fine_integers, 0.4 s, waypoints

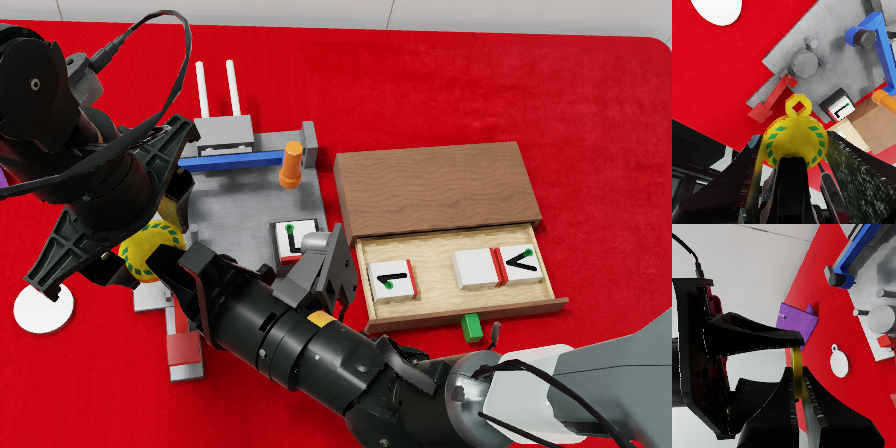R 258 43 155, 67 70 -26, -8 -28 -96, 7. L 274 59 156, -4 -22 -97, 76 -64 12, 55. Camera 4 4 690, 46 -17 -87, -11 -99 13
25801,4264,15525,-17910,5766,-6254,665,27433,5921,15633,26805,12228,-1855,5516

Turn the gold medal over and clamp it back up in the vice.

25848,4250,15452,-17910,5839,-6300,0,27433,5921,15633,26820,12195,-1844,8590
